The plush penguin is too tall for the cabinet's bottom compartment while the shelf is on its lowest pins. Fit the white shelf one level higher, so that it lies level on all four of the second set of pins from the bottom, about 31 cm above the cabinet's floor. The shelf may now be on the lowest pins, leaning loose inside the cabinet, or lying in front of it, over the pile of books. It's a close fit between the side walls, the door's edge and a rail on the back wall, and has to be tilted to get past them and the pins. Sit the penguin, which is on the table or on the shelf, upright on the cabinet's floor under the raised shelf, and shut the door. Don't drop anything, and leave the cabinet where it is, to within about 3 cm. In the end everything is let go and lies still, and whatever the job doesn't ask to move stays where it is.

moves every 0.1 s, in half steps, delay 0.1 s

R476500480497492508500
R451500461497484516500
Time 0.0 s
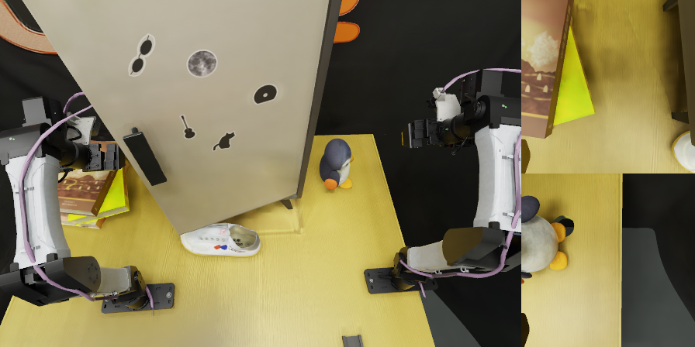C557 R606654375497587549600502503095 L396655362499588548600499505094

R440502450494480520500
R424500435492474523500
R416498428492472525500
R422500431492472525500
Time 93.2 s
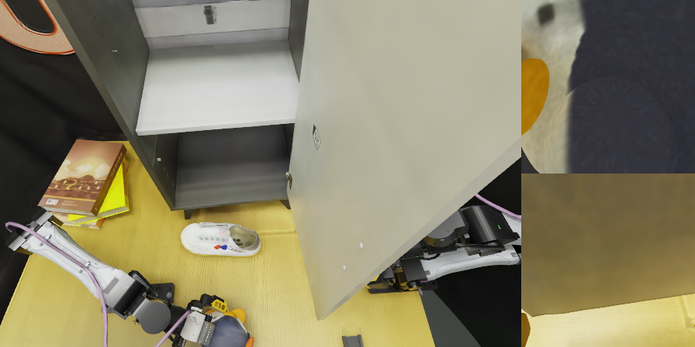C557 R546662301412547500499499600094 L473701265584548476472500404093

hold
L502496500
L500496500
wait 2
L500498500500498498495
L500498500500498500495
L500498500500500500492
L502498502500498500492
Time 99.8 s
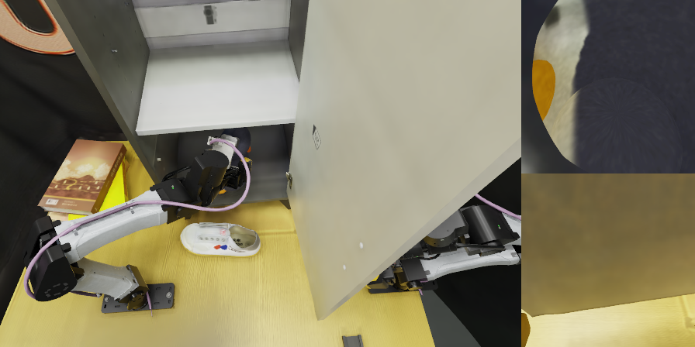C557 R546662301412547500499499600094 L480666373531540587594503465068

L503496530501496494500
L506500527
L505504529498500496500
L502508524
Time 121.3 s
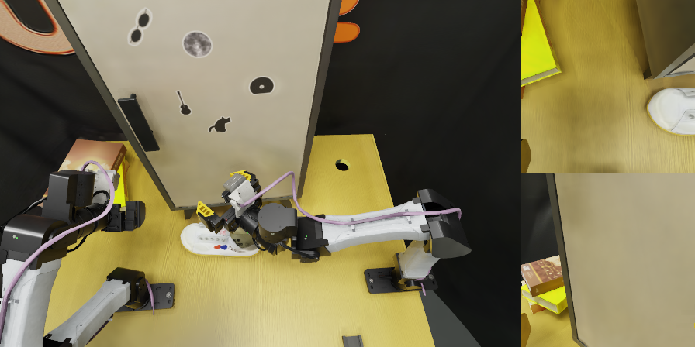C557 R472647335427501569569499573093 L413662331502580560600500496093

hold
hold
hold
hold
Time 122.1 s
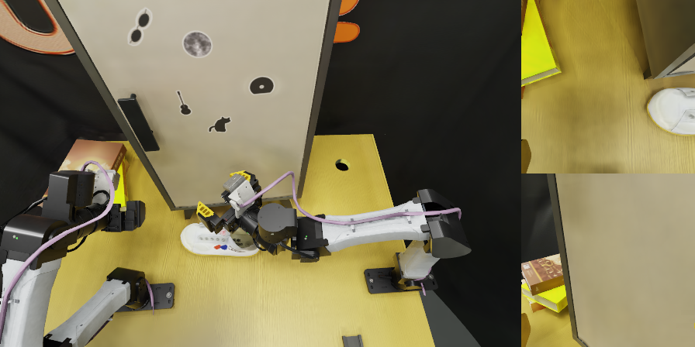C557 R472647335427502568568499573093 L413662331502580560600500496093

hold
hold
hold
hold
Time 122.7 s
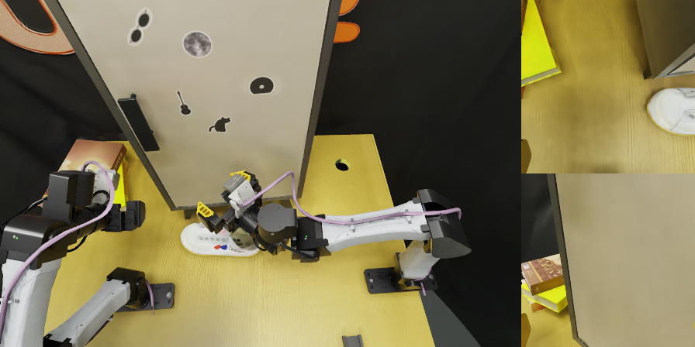C557 R472647335427502568568499573093 L413662331502580560600500496093

done
